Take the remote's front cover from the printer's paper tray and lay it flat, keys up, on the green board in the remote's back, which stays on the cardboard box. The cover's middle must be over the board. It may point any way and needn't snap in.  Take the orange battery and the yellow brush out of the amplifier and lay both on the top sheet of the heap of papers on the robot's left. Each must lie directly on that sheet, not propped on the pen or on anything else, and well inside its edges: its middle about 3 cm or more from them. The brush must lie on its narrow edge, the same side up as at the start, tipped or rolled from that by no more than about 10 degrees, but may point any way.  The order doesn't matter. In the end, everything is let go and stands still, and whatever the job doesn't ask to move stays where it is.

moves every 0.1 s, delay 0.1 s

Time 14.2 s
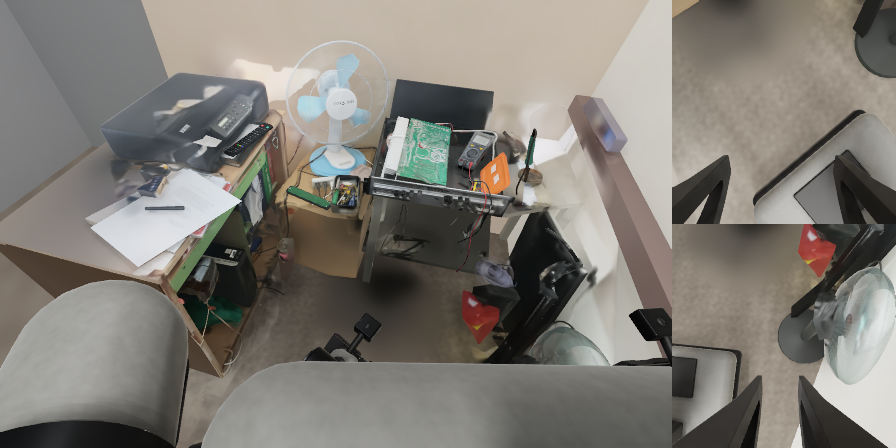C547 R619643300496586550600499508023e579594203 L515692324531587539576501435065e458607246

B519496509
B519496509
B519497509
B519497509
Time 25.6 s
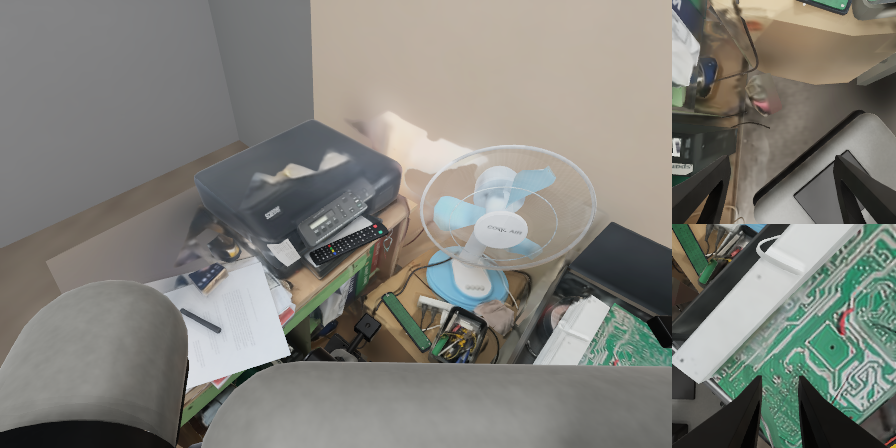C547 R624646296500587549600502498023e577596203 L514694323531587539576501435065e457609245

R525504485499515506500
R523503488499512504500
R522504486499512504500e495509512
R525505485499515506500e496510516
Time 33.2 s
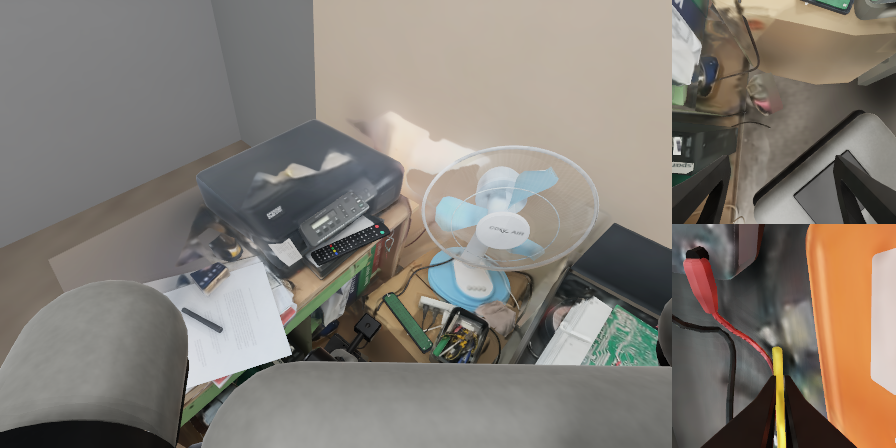C547 R673689268508594533557523421005e596596248 L514694323531587539576501435065e457609245

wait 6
R500496498499497500500
R500491497499494501500
R501488494498492501500
R503486496499492501500
R505483497499491500500
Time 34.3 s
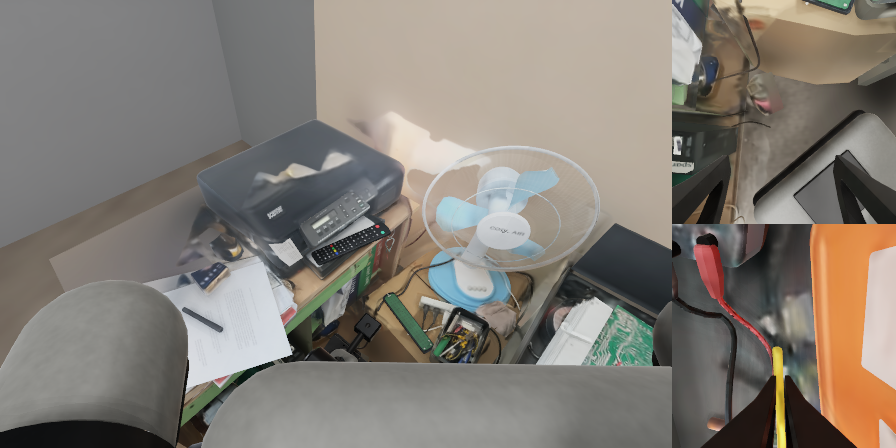C547 R672686266504595532562523425005e596597244 L514694323531587539576501435065e457609245

R505481496500490500500
R505480495501489499500
R505480493500488498500
R504478495500490498500
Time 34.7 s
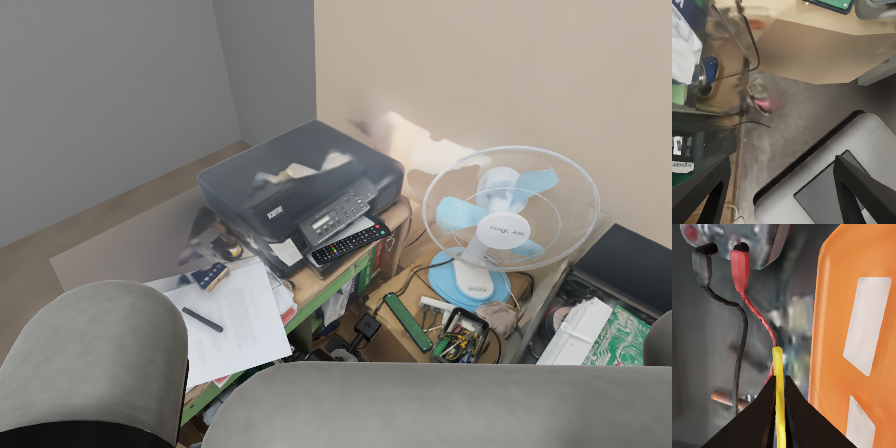C547 R673679264500594533572523435005e597596236 L514694323531587539576501435065e457609245

R505474497501493499500
R505470500501496499500
R503470500
R502470502
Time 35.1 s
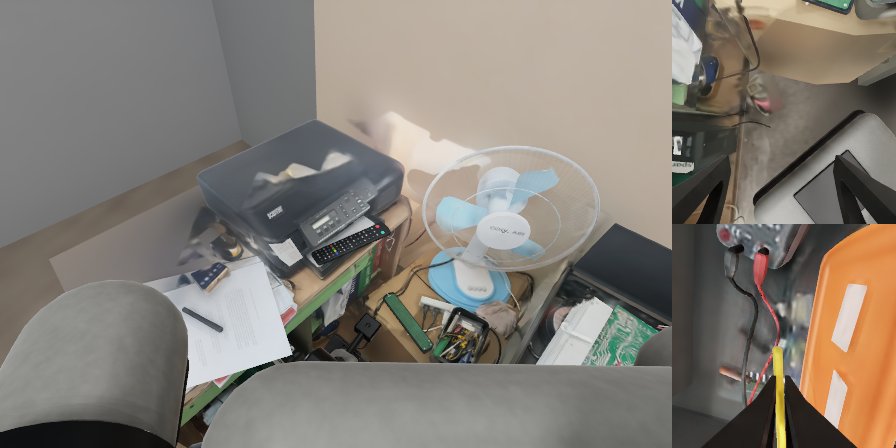C547 R674670263498594534578523441005e597595229 L514694323531587539576501435065e457609245

R502470502
R502469502
R503468503
R502481502
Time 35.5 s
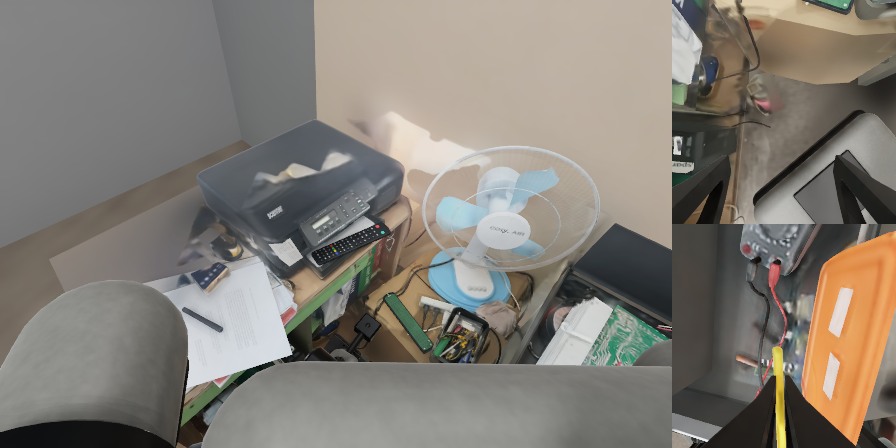C547 R675658262498594534578522441005e597593224 L514694323531587539576501435065e457609245

R501492502
R500498502
R499499503
R500499503
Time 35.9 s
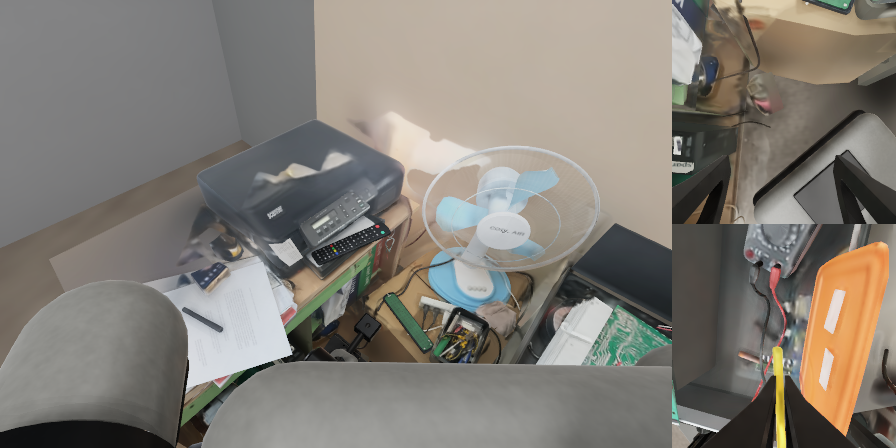C547 R675655262499594533578522441005e598592223 L514694323531587539576501435065e457609245

R500498503
R500498503
R500499502
R500499502
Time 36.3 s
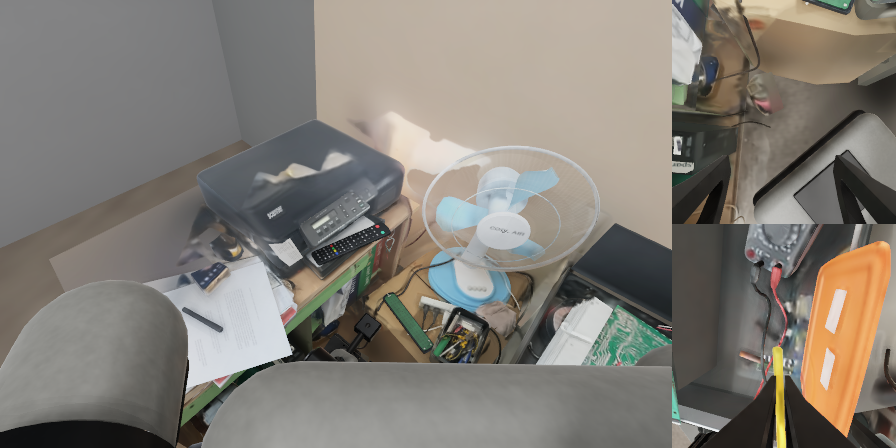C547 R675655262498594533578522441005e598592223 L514694323531587539576501435065e457609245

hold
hold
hold
hold
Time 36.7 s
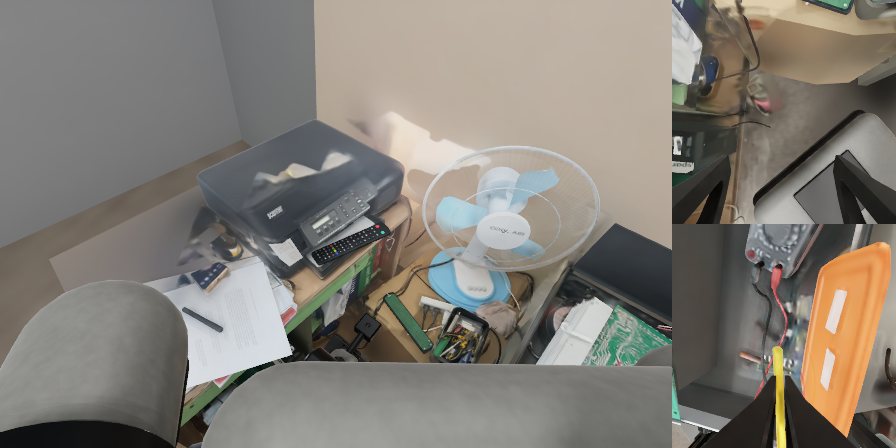C547 R675655262498594533578522441005e598592223 L514694323531587539576501435065e457609245

hold
hold
hold
hold
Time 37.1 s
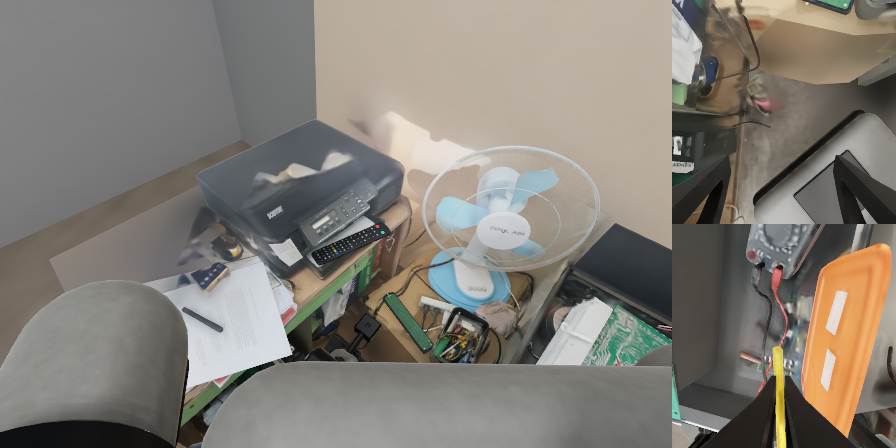C547 R675655263498594534578522442005e598592223 L514694323531587539576501435065e457609245

hold
hold
hold
R491499505500492499500
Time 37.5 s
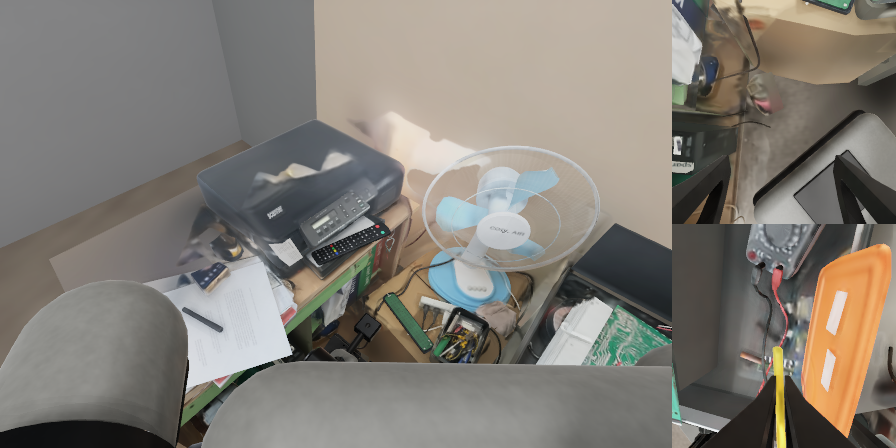C547 R675655263498594534578522442005e597592222 L514694323531587539576501435065e457609245

R483498511501484498500
R478500512501480497500
R476503508500481498500
R475503508500481498500
